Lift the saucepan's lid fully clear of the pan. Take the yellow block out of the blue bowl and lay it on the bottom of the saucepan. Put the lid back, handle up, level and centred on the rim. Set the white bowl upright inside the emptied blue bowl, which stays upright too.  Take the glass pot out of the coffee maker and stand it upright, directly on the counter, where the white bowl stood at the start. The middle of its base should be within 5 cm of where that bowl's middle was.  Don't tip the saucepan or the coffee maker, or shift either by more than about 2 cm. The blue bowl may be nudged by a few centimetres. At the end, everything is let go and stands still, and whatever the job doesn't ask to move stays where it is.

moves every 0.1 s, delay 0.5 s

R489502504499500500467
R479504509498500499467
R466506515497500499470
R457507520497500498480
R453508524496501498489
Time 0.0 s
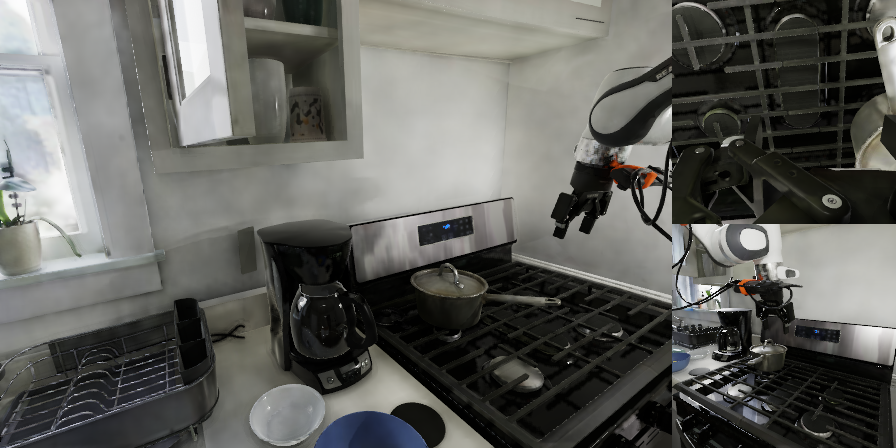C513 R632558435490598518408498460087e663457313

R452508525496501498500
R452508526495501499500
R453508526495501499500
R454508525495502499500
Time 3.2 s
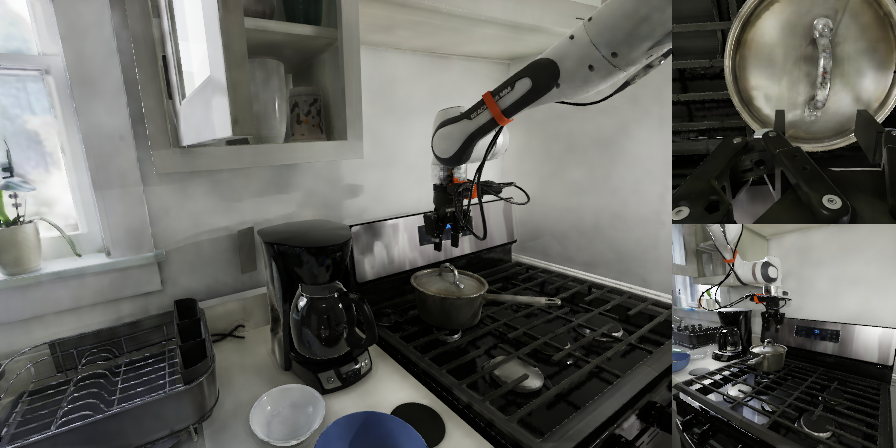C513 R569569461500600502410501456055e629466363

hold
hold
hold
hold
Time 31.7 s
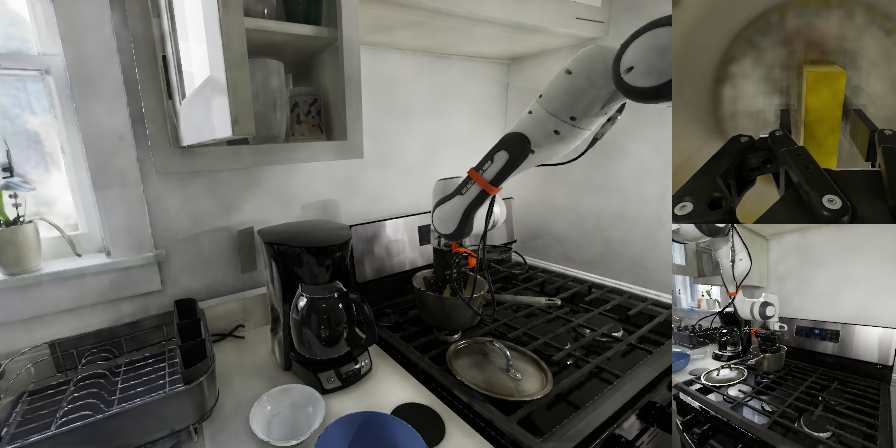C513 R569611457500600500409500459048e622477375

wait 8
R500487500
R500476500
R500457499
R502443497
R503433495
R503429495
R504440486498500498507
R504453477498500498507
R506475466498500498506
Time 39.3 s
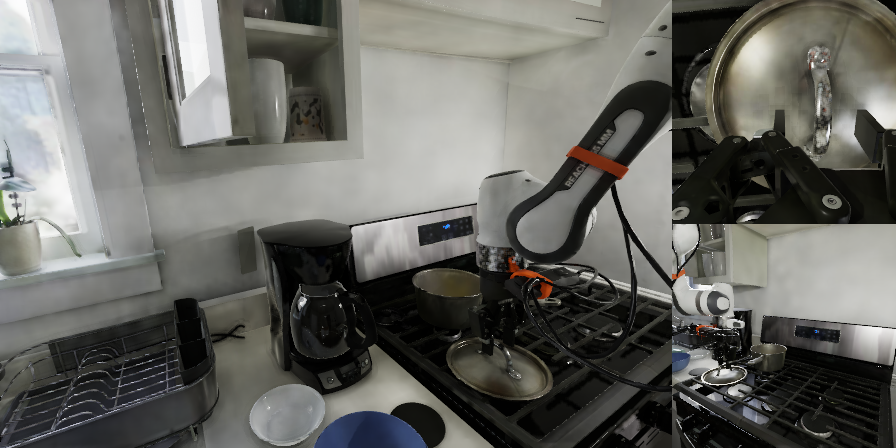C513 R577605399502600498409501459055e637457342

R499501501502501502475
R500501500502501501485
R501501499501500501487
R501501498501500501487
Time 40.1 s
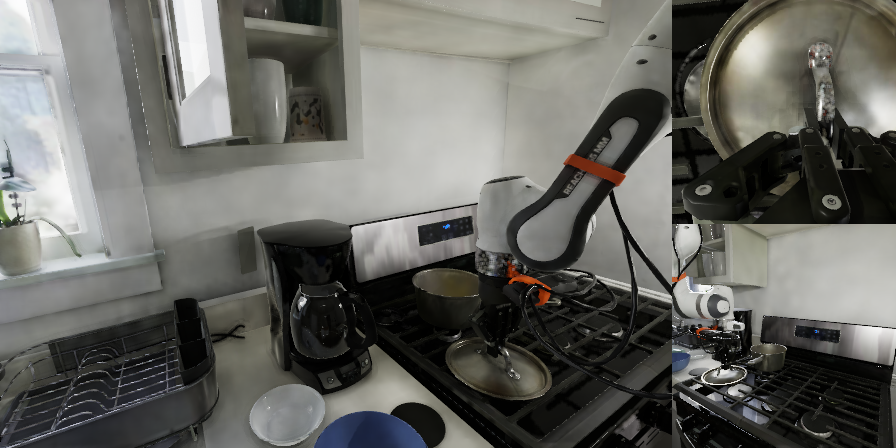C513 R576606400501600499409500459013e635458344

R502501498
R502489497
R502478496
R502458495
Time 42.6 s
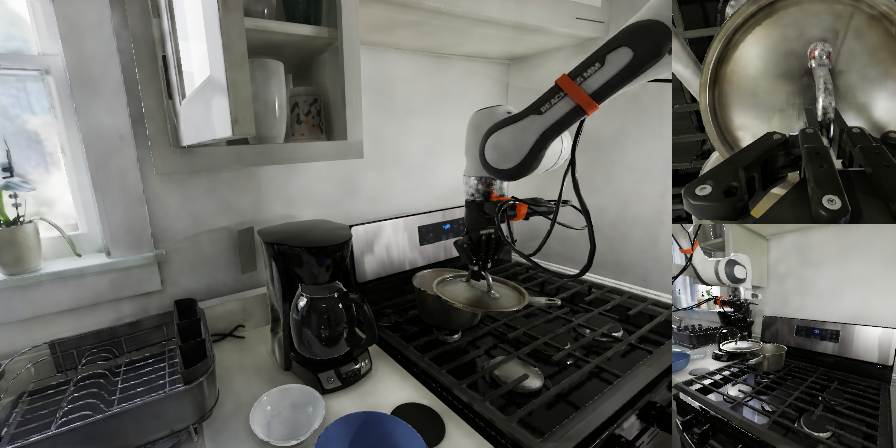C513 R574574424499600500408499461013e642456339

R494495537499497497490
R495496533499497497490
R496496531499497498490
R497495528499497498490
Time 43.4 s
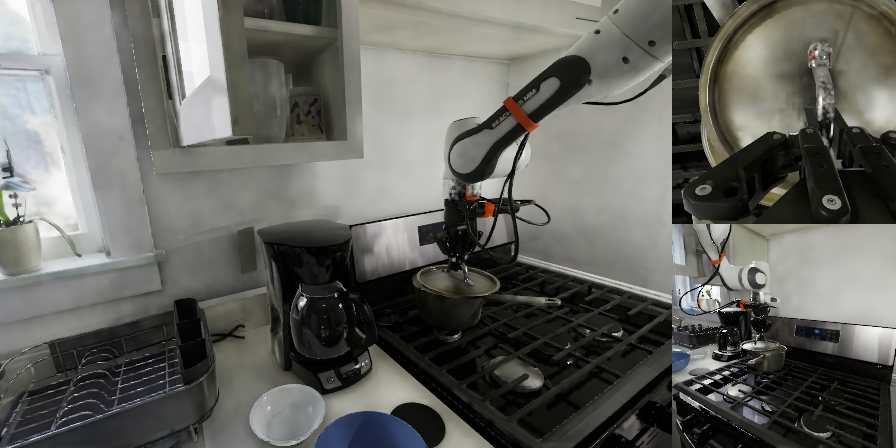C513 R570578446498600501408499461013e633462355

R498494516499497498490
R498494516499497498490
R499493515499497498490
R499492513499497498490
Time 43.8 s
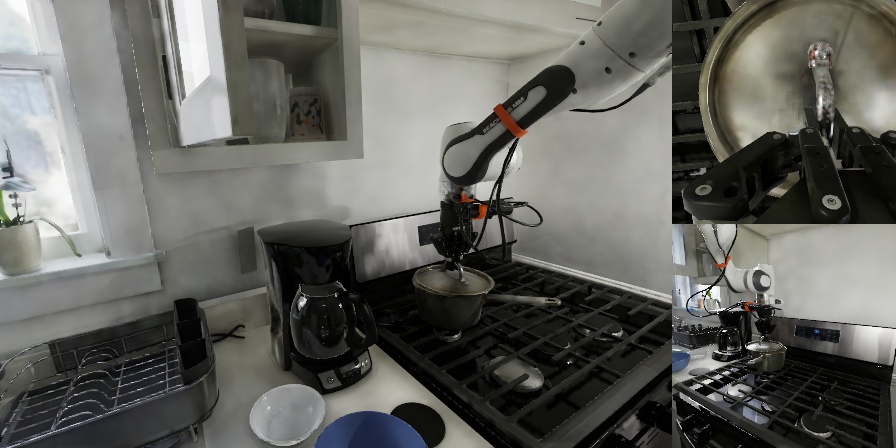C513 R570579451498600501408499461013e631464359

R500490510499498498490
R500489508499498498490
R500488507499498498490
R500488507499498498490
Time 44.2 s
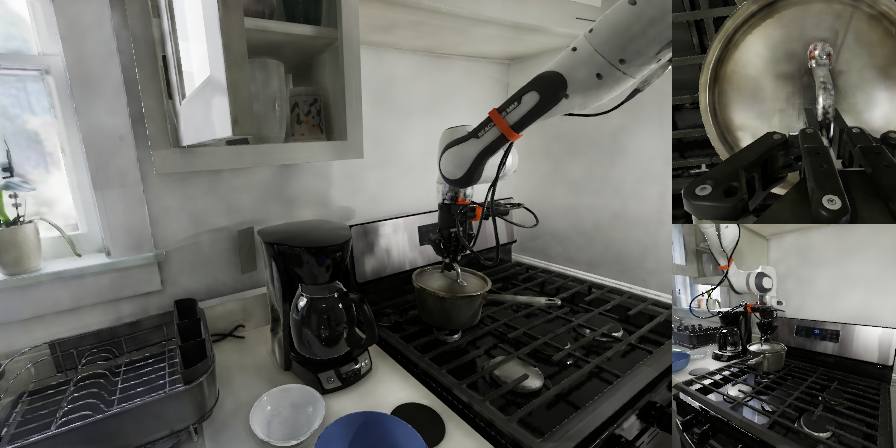C513 R569581453498600501408499461013e630465361

R500490506499498498490
R499494504
R499499502
R499502500
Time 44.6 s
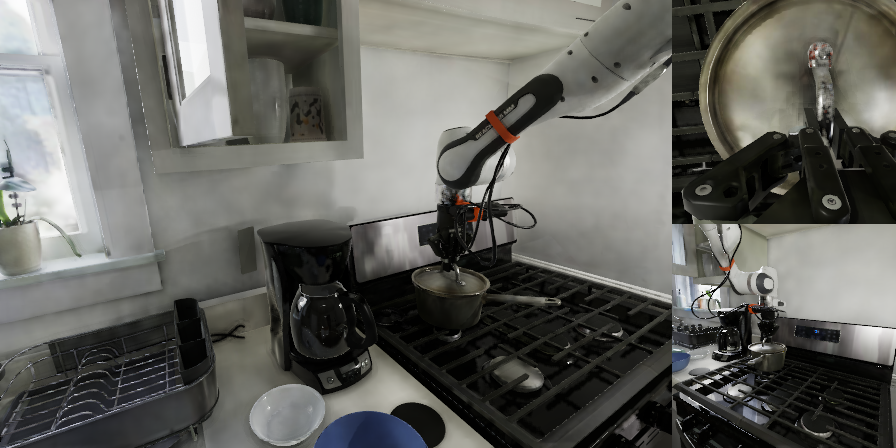C513 R569581454499600500408499461013e629466362

R500503499
hold
hold
hold
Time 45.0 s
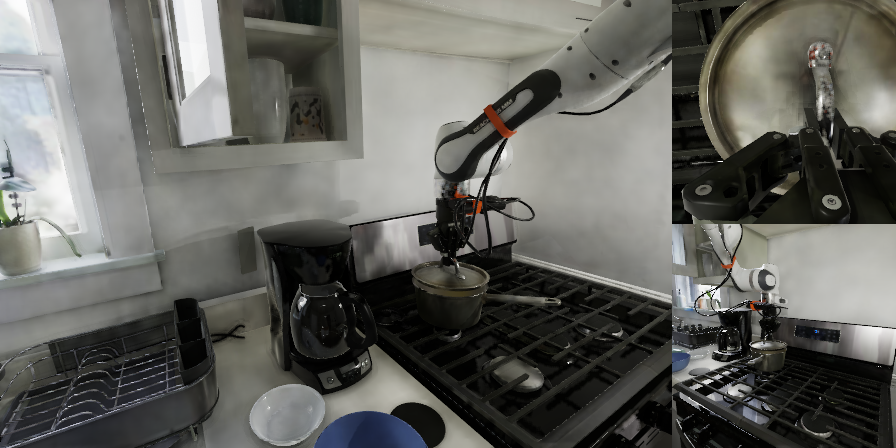C513 R569578456500600499408500460013e629466363

R500498500
R500498499
hold
hold
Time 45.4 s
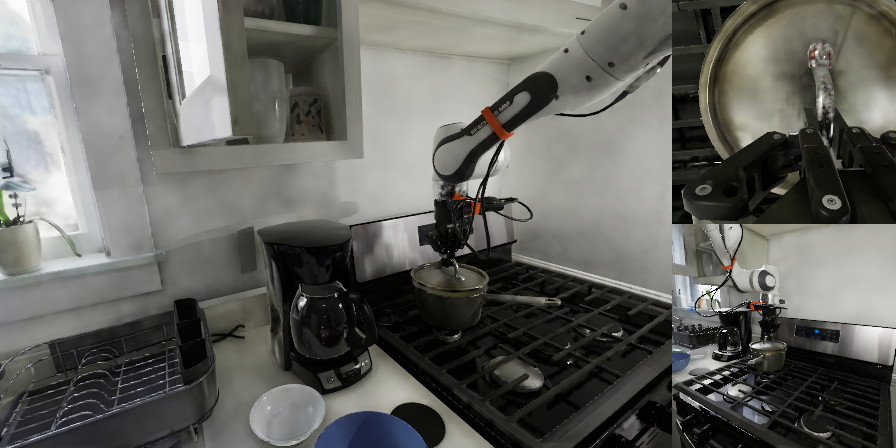C513 R569579456501600499409500459013e628467363

hold
R499500501
R497502503
R497505504
R496508505
R497512504
R497514504
R496512504
R497512504
R497511504
R497511503
R498511501
R499510501
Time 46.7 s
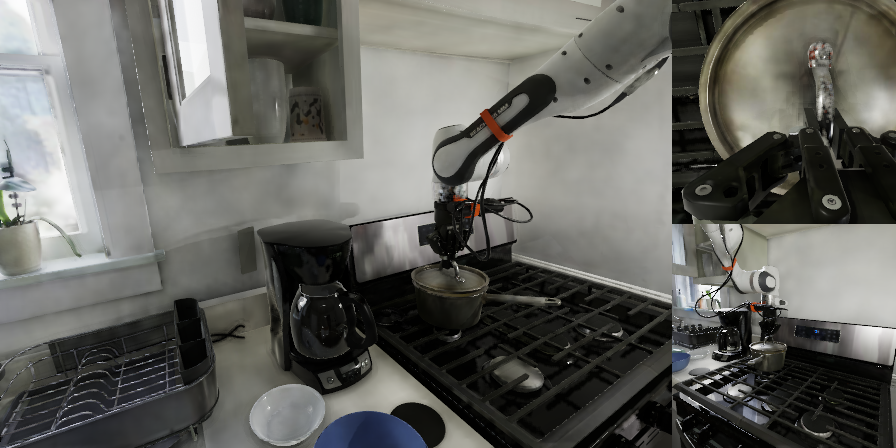C513 R569580456501600498409500459013e628467364

R499509501
R499507501
R498507501
R498506501
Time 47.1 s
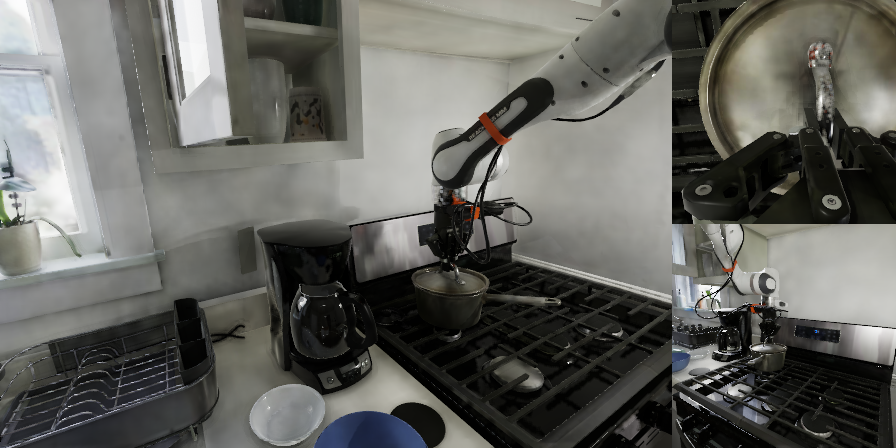C513 R569582456501600498409500459013e628468365

R499506500
R499504500
R499502500
hold
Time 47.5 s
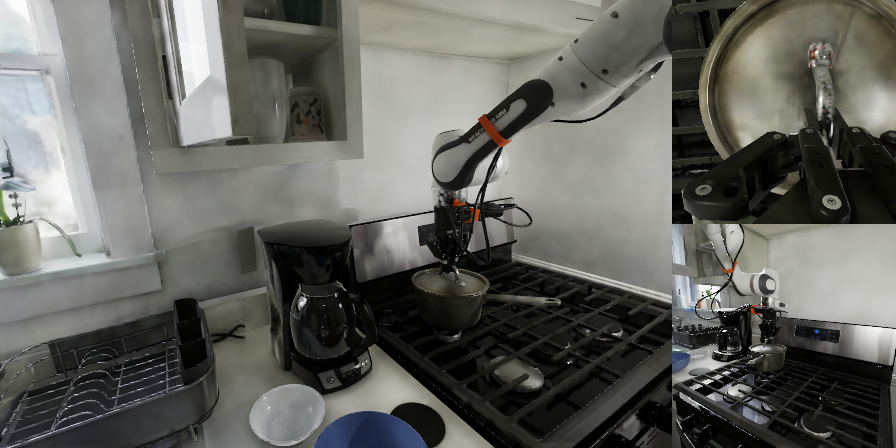C513 R569583456501600498409500459013e627468365

hold
hold
hold
hold
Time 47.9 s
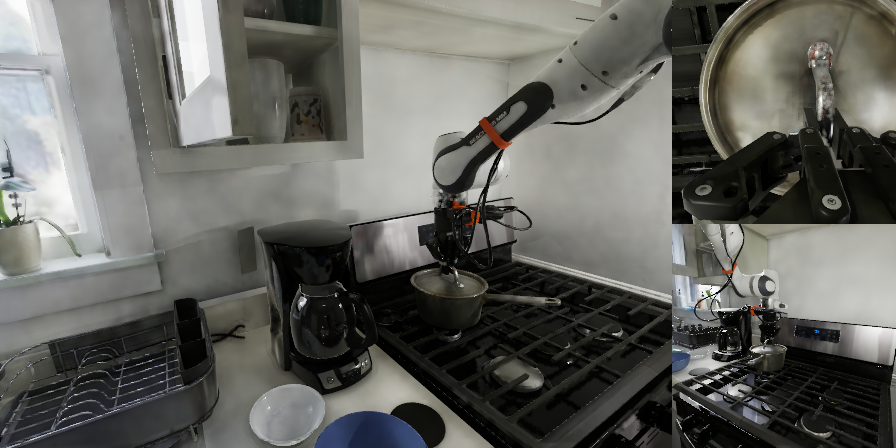C513 R569584456500600499409500459013e627468365

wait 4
R500501499500500500536
R500501499500500500536
R500501499500500500536
R500500499500500500527
R500499500500500500519
R500499501500500500510
hold
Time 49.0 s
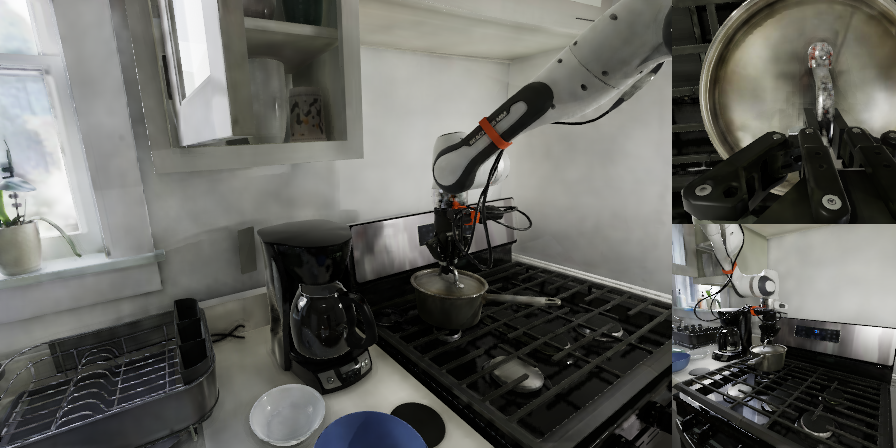C513 R569584456500600500409500459018e627468365

hold
hold
hold
hold
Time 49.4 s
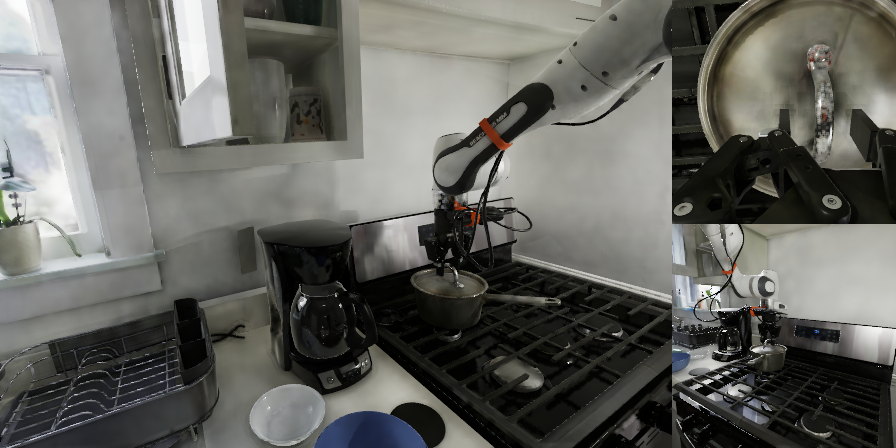C513 R569585456500600500409500459050e627468365

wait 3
R500486501
R500474500
R496466491500501501500
R493461479499501502500
R488472464498502503500
R484484454498503504500
R482496446497503505500
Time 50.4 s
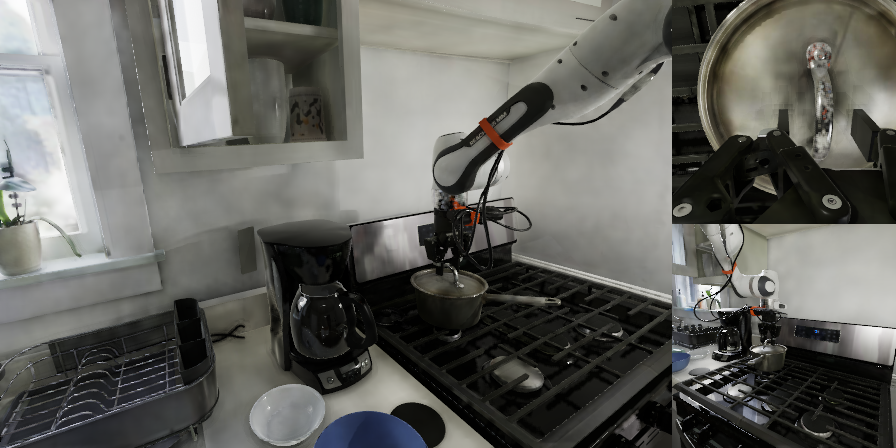C513 R568583457500600501409500459050e628467364

R481502443498504506500
R481504445499504507500
R481504447499504507500
R482503448499504507500
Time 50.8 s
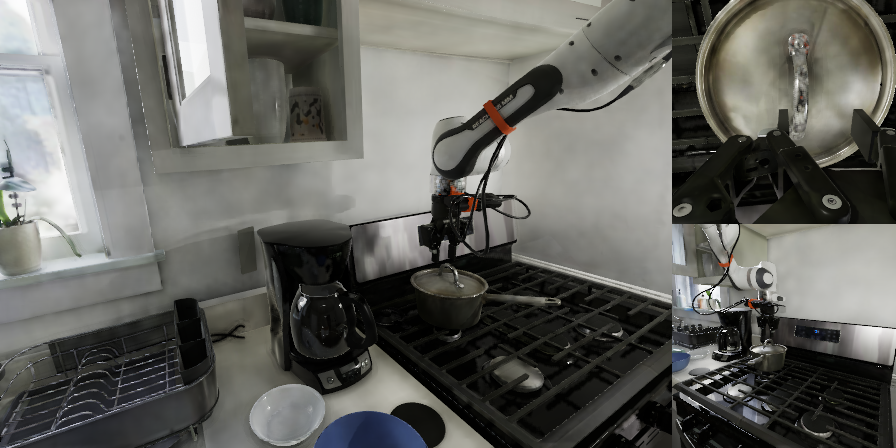C513 R564574453497600502408498460050e630465360

R482502449500504507500
R482501449500504507500
R482501449500504508500
R482501449500505508500
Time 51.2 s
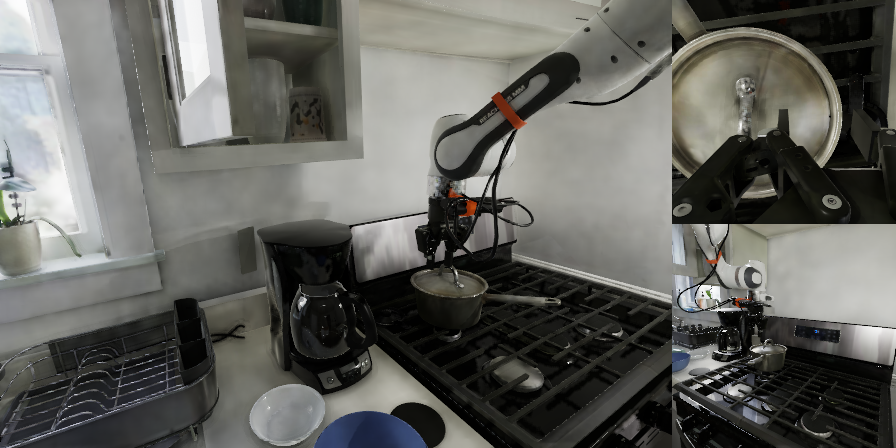C513 R558575440493600501407494463050e631462354

R483501450500505507500
R482502451500505507500
R481503453500504507500
R479504455500504507500
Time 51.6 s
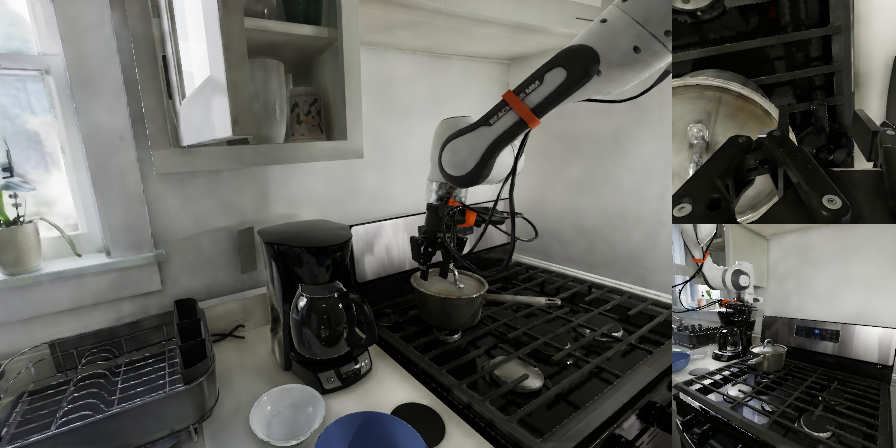C513 R550577426487599501407488466050e633459348

R478506456499504507500
R476507458499504506500
R475508460499504506500
R472510463500504506500
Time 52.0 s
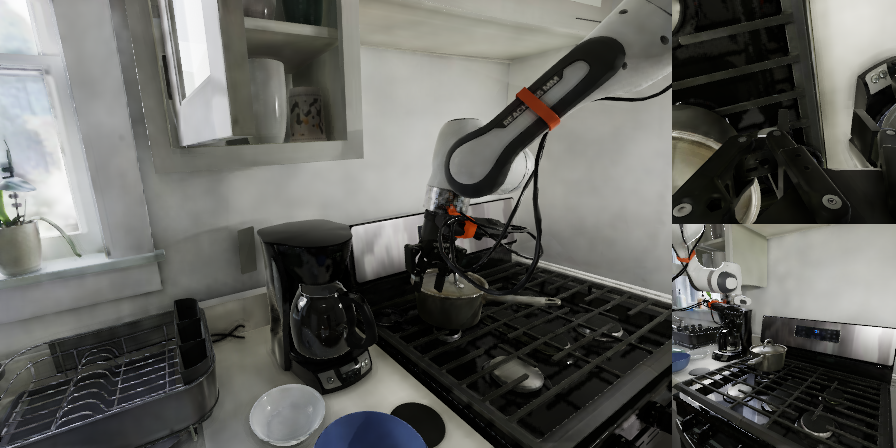C513 R543578412481598503407483469050e634458343

R470512465500504506500
R468515468499504505484
R466518471499504505484
R464521475499503504486
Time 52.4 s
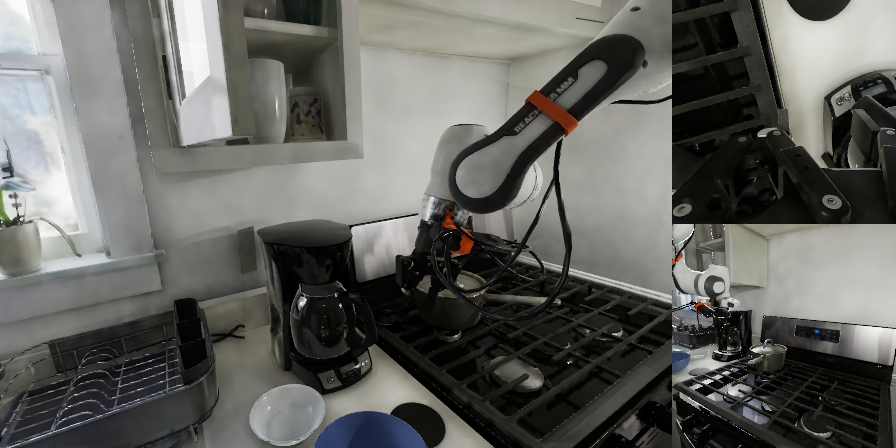C513 R536580402476597503407478471050e633458341

R462523478499503503500
R459524482499502503500
R456524485499502503500
R455525488499502503500
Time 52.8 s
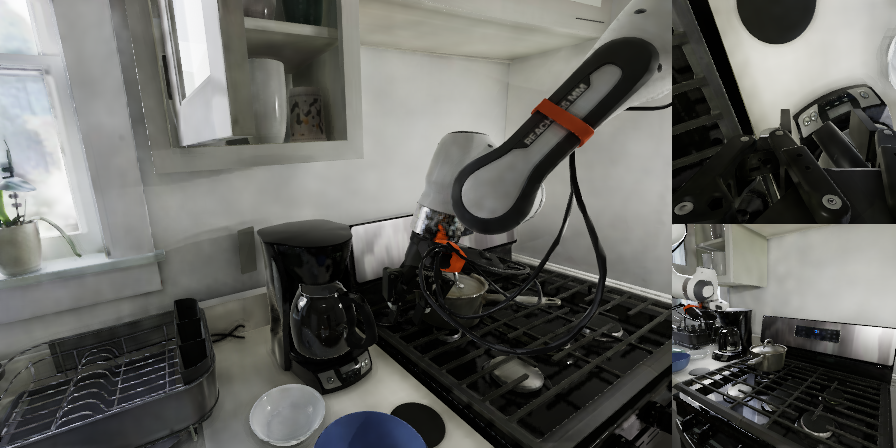C513 R525583390470595505407472474038e630459340

R455526491500502502500
R466520496
R470519500
R473517503500502501500
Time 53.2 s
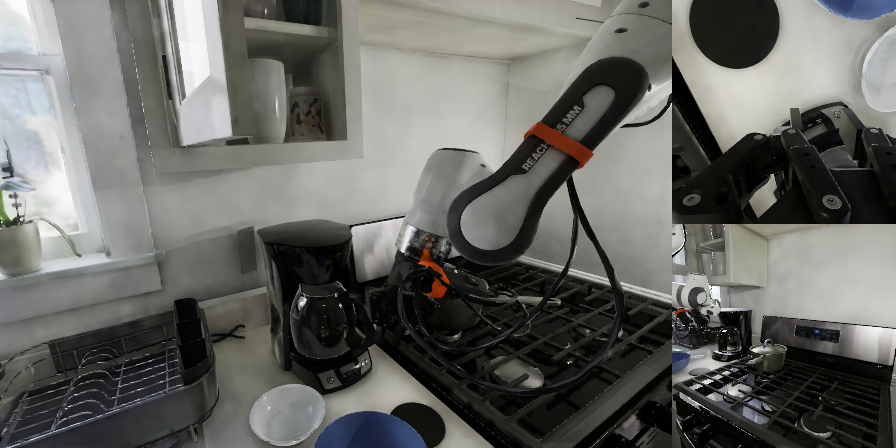C513 R517588383467594505408469476033e624461343

R474516504
R478515504
R481514503
R484512504
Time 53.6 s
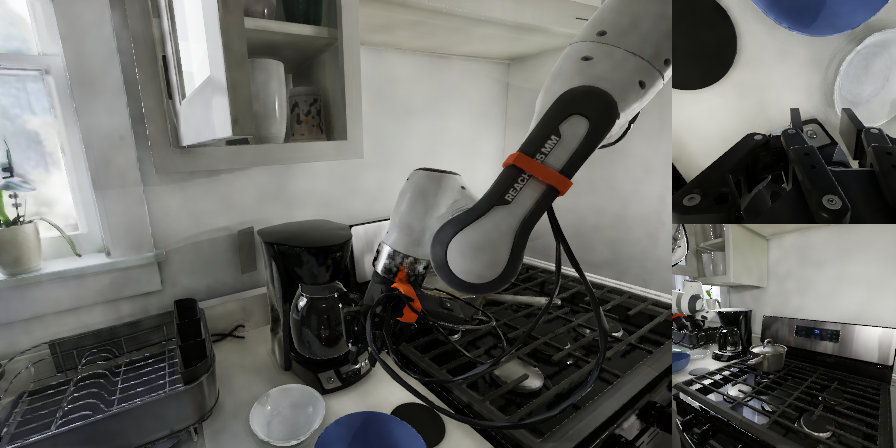C513 R505594378465594505408467477033e615466346

R486511504
R488510504
R489510504
R489510504
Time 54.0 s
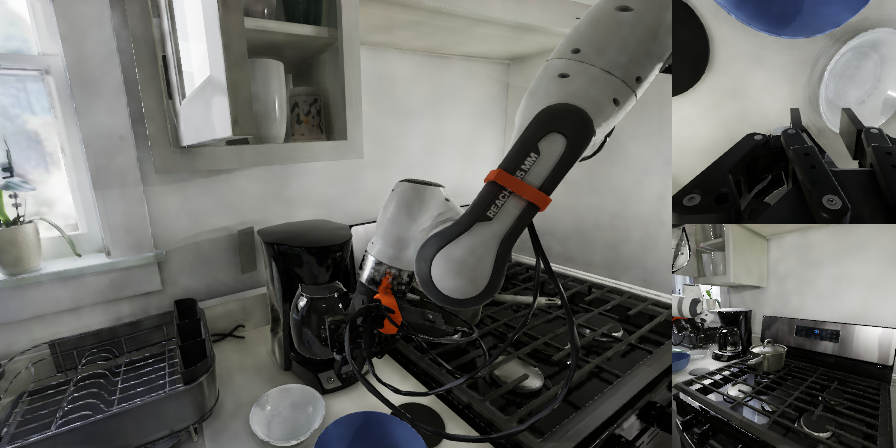C513 R499597377464593505409466478033e610469348

R490510504
R492508504
R495507504
R497505505
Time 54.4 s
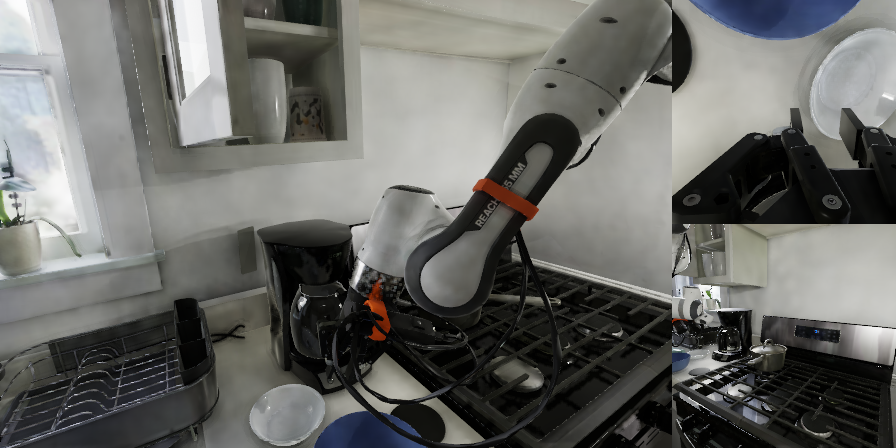C513 R495599377464593505409466479033e607471349

R499505505
R499504505
R500505504
R499504503
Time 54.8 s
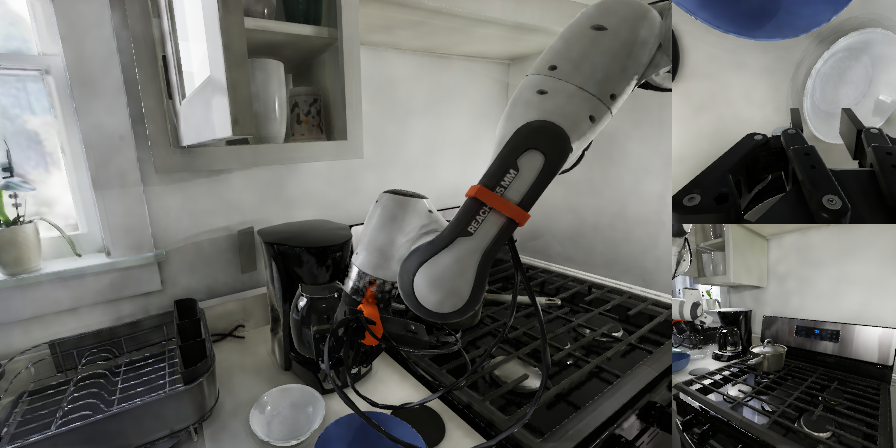C513 R493600377464593505409465479033e605473349

R499503501
hold
hold
hold
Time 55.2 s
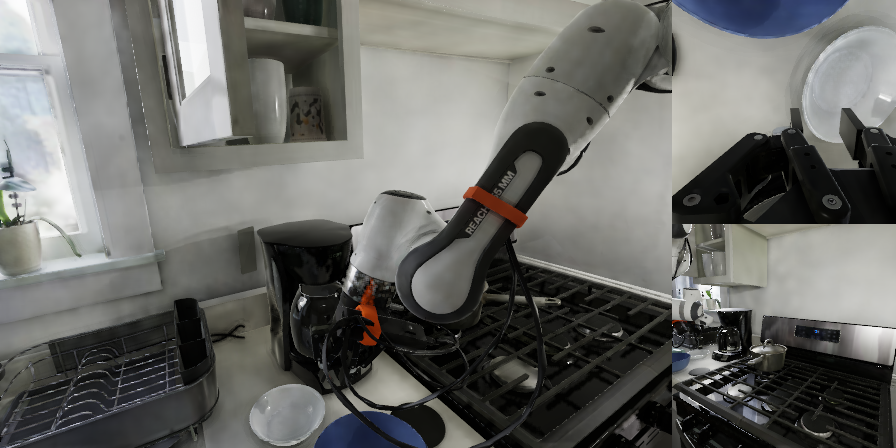C513 R493601378464593505409466479033e604473349

hold
hold
hold
hold
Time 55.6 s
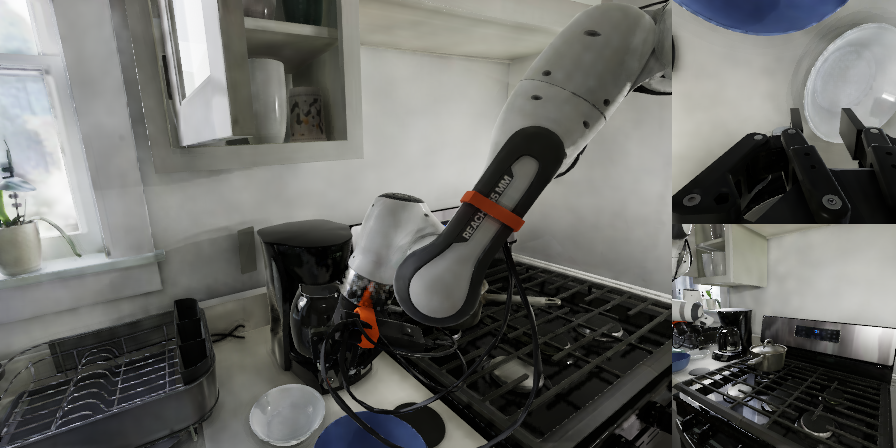C513 R492602378464593506408466479033e603474349

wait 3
R498510501
R494519502
R489531503
R484540504
R482538505
R481534505
R484524504
R486515504
R489509503501500503500
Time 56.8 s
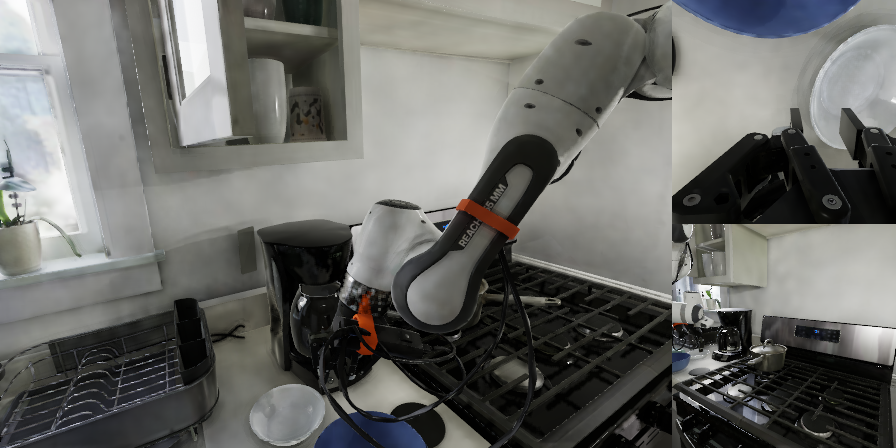C513 R492607378466594505408468479033e600477350

R491507503
R492507502
R493508502
R493506502501500502466
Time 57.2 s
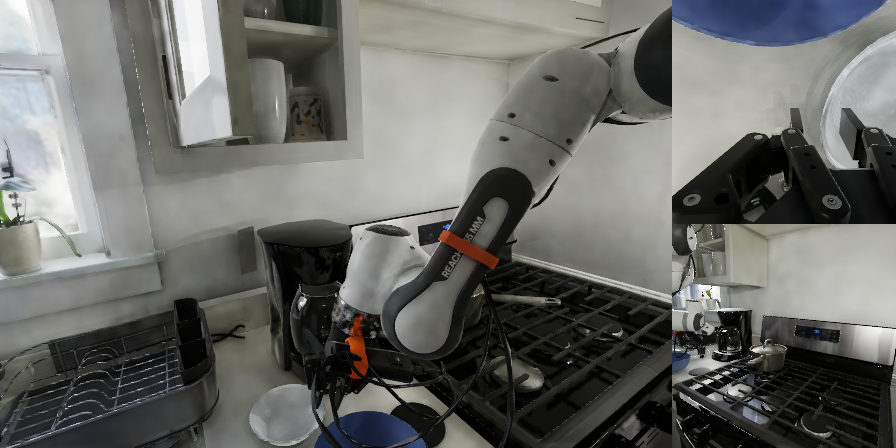C513 R489616379466594505408468479033e595483352

R494504502501500502466
R495502502501500502469
R495502501501501502478
R496502501501501502488
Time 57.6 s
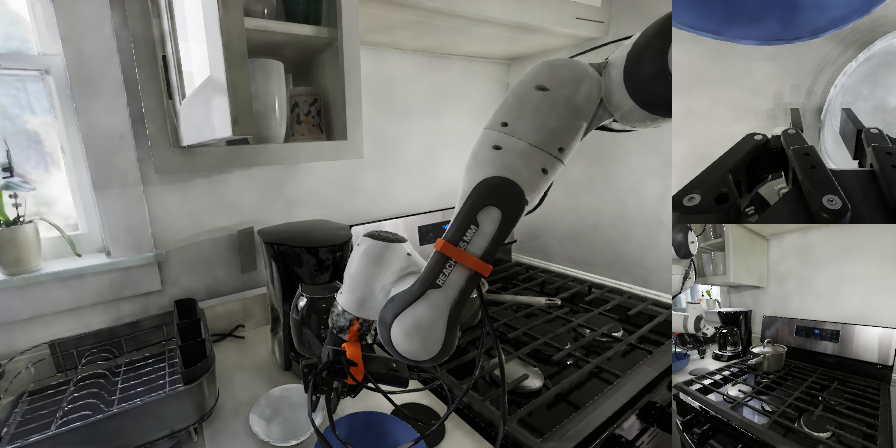C513 R487618379466594505408467479033e593485352

R498504500500500501491
R500504500500500501491
R500504500500500500491
R501504500
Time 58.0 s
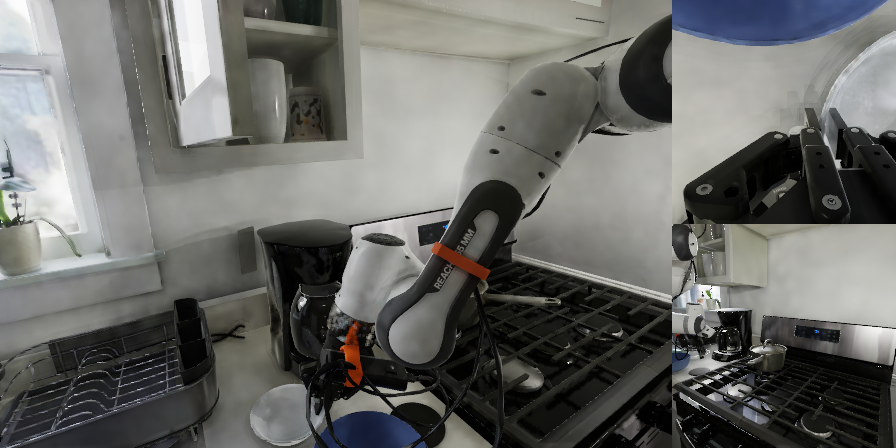C513 R486618379465594505408467479009e592486352

R502504500
R502504500
R502504500
R502497500
